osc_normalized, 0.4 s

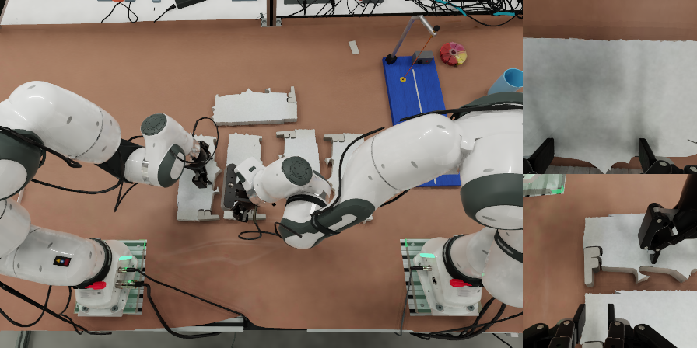R 164 126 103, 0 50 -86, 100 -6 -3, 28. L 302 218 28, -1 -21 -98, 100 0 -1, 88. Camera -64 18 1047, 33 2 -94, -1 -100 -2

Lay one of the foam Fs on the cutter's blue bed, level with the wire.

[-0.101, 0.180, -0.170, 0.059, -0.017, 0.095, 0.38, -0.001, 0.001, -0.008, 0.000, 0.000, 0.000, -1.00]
